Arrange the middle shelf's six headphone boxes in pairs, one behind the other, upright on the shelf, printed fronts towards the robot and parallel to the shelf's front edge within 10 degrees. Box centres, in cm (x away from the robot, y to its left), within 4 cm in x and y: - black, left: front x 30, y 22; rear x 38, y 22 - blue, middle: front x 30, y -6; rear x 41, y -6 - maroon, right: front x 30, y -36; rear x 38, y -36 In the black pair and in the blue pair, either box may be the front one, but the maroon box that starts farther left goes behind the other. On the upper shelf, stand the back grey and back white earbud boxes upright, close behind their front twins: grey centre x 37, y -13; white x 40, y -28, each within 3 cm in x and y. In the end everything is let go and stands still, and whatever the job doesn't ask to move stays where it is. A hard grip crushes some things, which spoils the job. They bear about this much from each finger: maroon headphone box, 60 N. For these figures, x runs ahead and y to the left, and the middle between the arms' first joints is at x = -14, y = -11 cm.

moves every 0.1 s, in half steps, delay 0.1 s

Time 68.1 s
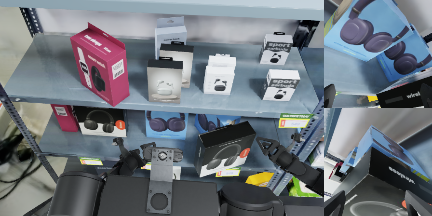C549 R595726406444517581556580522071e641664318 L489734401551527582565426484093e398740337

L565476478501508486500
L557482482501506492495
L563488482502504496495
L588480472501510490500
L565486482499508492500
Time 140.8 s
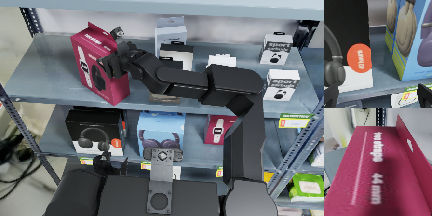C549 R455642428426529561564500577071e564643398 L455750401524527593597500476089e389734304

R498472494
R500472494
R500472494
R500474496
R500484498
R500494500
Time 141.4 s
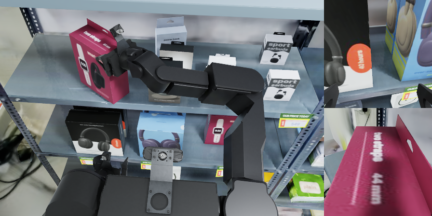C549 R455639427426528561564500577071e564642398 L455750401524527593597500476089e389734304

hold
hold
R510498471500494500490
R520498443500488500490
R527498418502482500490
R527500446502488500490
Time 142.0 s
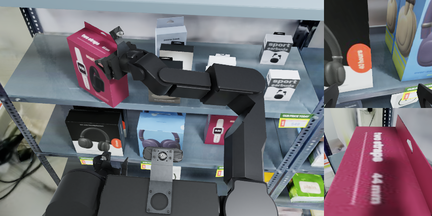C549 R456638418422528556558500581071e566642398 L455750401524527593597500476089e389734304

R527502450502490500490
R530508440500488500490
R535506422500484500490
R527508446500490500490
R525510448500490500490
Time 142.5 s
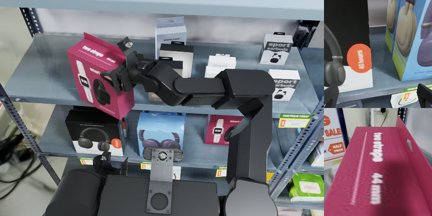C549 R462637404417527549550499587071e572642396 L455750401524527593597500476089e389734304

R532512442498488500490
R539510429500484500490
R546530441500486500490
R553548456498488500490
R552552473496492500490
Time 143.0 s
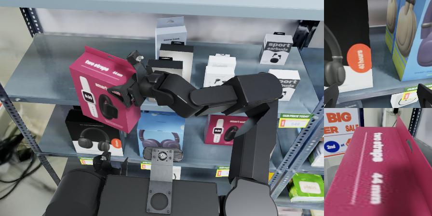C549 R471641391412527539541499591071e581648394 L455750401524527593597500476089e389734304

R551556485498494500490
R551560491
R560572498498498498490
R542556499
R540558495496498496490
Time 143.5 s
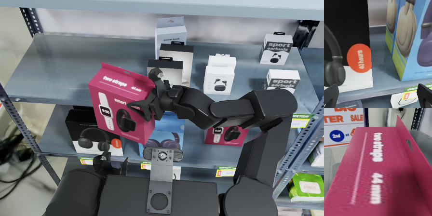C549 R481652390411527537538500592071e594659391 L455750401524527593597500476089e389734304

R544560493
R558578498496498498490
R542562501
R540558495
R541558487
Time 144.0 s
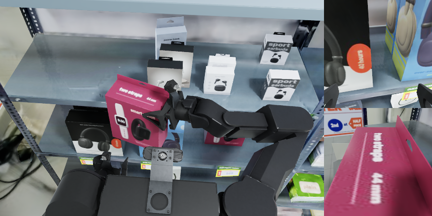C549 R490662389409525534535498594071e608670381 L455750401524527593597500476089e389734304

R557576490
R542564497494502494490
R538558492496500496490
R541558483
R559580490492504497490
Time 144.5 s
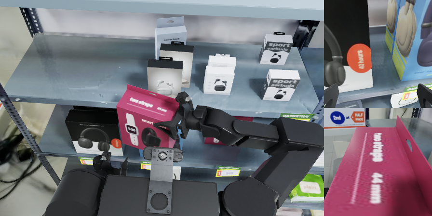C549 R499671388409524533533497594071e618675372 L455750401524527593597500476089e389734304

R544562493492506495490
R535554486496502496490
R539556479500500498490
R557580484492506497490
R541562489492504497490
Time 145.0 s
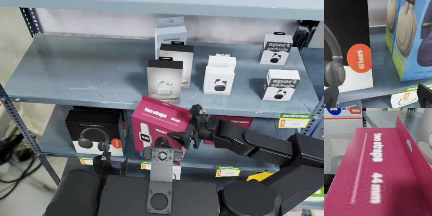C549 R511684388410525537537497593070e628679356 L455750401524527593597500476089e389734304

R535556488492502497490
R541558487496502498490
R559578490492508495490
R546564497490508495490
R540556491492506497490
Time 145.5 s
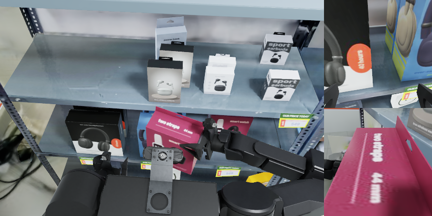C549 R521695386411525539539497592070e636678340 L455750401524527593597500476089e389734304

R541560485494504498490
R557578484490506497490
R544562493492506495490
R542556495492506497490
R548558491494504498490
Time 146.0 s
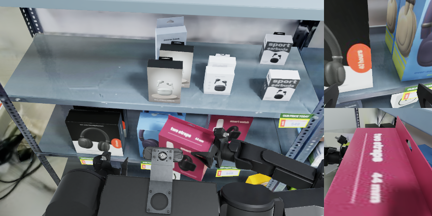C549 R530705385411524540540496591070e639674330 L455750401524527593597500476089e389734304

R564574492490506495490
R548556499492506495490
R544548503494506496490
R550548501494502498490
R564562502492504497490
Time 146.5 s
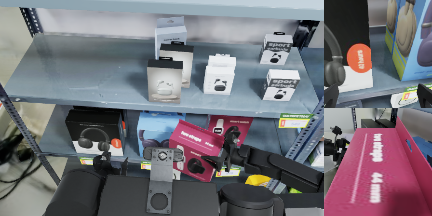C549 R540713385412524540541498591070e640672325 L455750401524527593597500476089e389734304

R575560519494508494490
R574554521492508497490
R572548521494506496490
R551540511492506495490
R549540515494506494490
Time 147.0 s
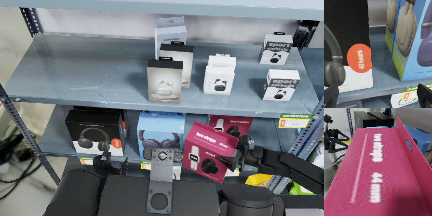C549 R556721393414526544545497589070e641670322 L455750401524527593597500476089e389734304

R553536517494502498490
R566544530494504496490
R550536523496506496490
R536530532
R527526538
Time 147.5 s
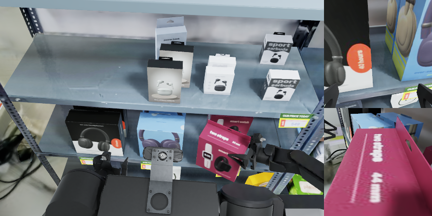C549 R567727398415528544546500589070e641670323 L455750401524527593597500476089e389734304

R538530560
R533518544
R526518536
R516516531
R512518537
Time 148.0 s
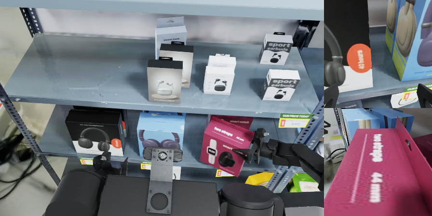C549 R573732409415528544546500589070e639675330 L455750401524527593597500476089e389734304

R514514533
R514512523
R509508513
R500510504
R498514498
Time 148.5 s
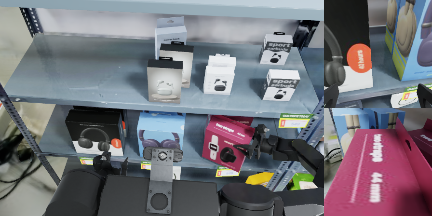C549 R576734413415528545547499588070e638678334 L455750401524527593597500476089e389734304

R496518496
R498522494
R497526492
R497528492
R495524488
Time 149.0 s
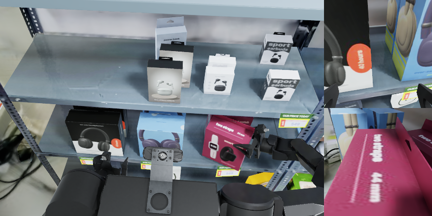C549 R576736415415527546547498588070e638679334 L455750401524527593597500476089e389734304

R495520486
R497516486
R495516486
R497516486
R497516486
R497514488
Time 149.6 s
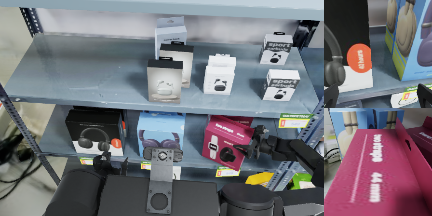C549 R576737414415527546547498588070e638680335 L455750401524527593597500476089e389734304

R497510492
R498506494
R498504496
R498504496
R498504496
R498504496
R498504496
R500504496
R500504496
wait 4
R500502498498500500514
R500500498498500500514
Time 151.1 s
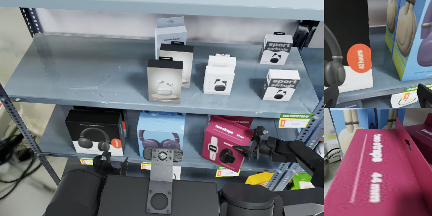C549 R576738414415527546547499588071e638680335 L455750401524527593597500476089e389734304

R500498498500500500525
R500490504502502502515
R523490488502512502508
R548492473502524502500
R564496462500526498500
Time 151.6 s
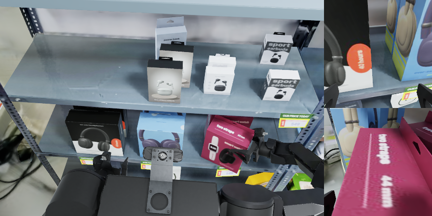C549 R578739411418527551553499585094e638678331 L455750401524527593597500476089e389734304

R549506453500530498500
R529510446500536502500
R505512448496518504500
R495514450498518504500
R497516460506532502500
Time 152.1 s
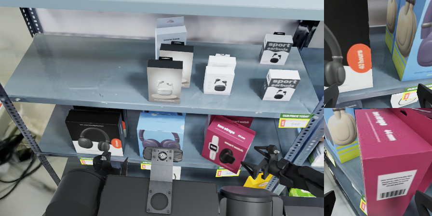C549 R588742402435526572573496568094e641671321 L455750401524527593597500476089e389734304

R485520449496520504500
R481526449494520504505
R490520471504536502505
R464536466498536506500
R444542476497534508500
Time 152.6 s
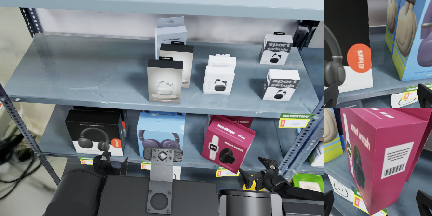C549 R586752390462527588591496541098e639679322 L455750401524527593597500476089e389734304

R425532511503534510500
R423532521503534508500
R441520518501520508500
R445518522501520508500
R462522533504532500500
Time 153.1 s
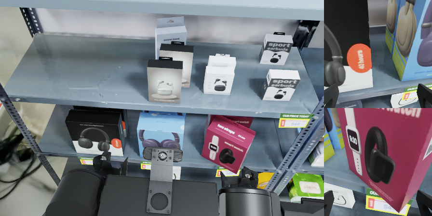C549 R574759392483526595598497518098e633700328 L455750401524527593597500476089e389734304

R450522529502524506500
R442526530503524508500
R468526536504534500500
R462524533502526504500
R482514537502510504500
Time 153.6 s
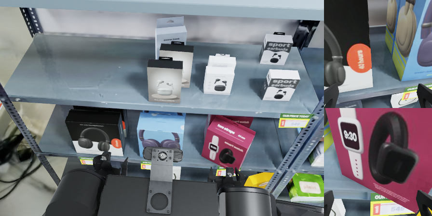C549 R558766398503524597600502497098e623718333 L455750401524527593597500476089e389734304

R531502546
R558500558501506492500
R550488567506506496500
R548484567506506496500
R548490563504506496500
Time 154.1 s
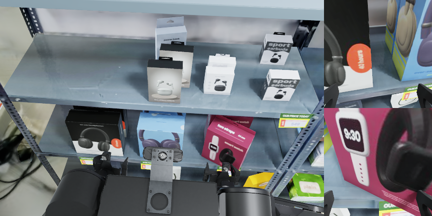C549 R563768406502526596600502497098e621720336 L455750401524527593597500476089e389734304

R546488561506504496500
R542488559506504494500
R533488544504506496500
R526488530506506496500
R518484493504504498500
